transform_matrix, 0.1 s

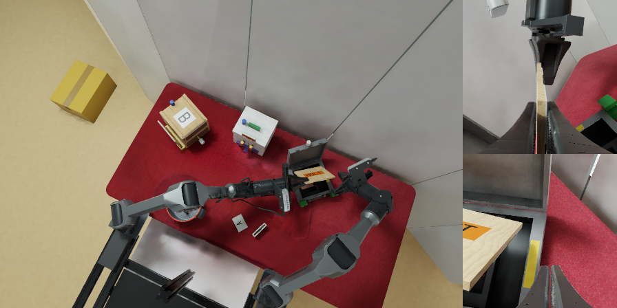R 498 -384 127, 41 50 -77, 78 -63 0, 0. L 408 -264 153, 54 -84 5, -68 -47 -57, 6. Camera 99 -110 1290, 24 13 -96, 42 -91 -1
right matrix: 0.478 0.779 0.406 0.498 0.598 -0.627 0.499 -0.384 0.643 0.004 -0.766 0.127; gripper: 0.000
left matrix: -0.496 -0.676 0.544 0.408 -0.275 -0.472 -0.838 -0.264 0.823 -0.566 0.048 0.153; gripper: 0.006

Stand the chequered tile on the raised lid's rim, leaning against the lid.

right matrix: 0.478 0.778 0.408 0.498 0.598 -0.629 0.498 -0.384 0.644 0.006 -0.765 0.127
left matrix: -0.356 -0.729 0.585 0.421 -0.143 -0.576 -0.805 -0.252 0.923 -0.370 0.101 0.160; gripper: 0.000
